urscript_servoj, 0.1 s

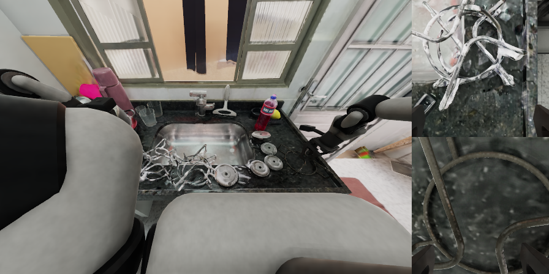R joints -86 69 -100 -82 69 49 -39, 363 -405 58, -2 22 -97, 33 -92 -22, 65. L joints -39 129 -42 -124 40 -22 -72, 321 354 217, -1 -43 -90, -100 1 0, 80. Torso joints 699. Base. Camera 64 58 488, 69 -1 -72, 0 -100 1
servoj([-1.4937, 1.2122, -1.7403, -1.4229, 1.2037, 0.8561, -0.6881]) # right
rq_move(70) # right
servoj([-0.6879, 2.2529, -0.7254, -2.1597, 0.6998, -0.3901, -1.2543]) # left
rq_move(29) # left
set_torso([0.699])
set_base([0.000, 0.000, 0.0000])

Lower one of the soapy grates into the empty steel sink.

servoj([-1.6188, 1.2317, -1.7588, -1.4921, 1.0997, 0.8990, -0.8008]) # right
rq_move(48) # right
rq_move(30) # left
set_base([0.000, 0.000, -0.0002])
